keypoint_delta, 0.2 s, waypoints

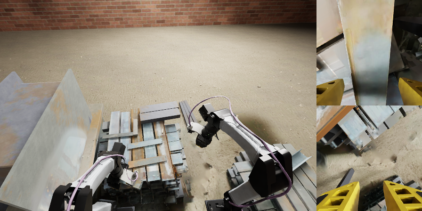R 220 694 409, -18 98 9, 47 1 88, 29. L -205 823 265, 1 100 0, -29 0 -96, 64. Camera 858, -1 71 70, 100 1 0

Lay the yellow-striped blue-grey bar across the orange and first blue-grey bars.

R499500499504500505500499497 L499500500512499540486500459
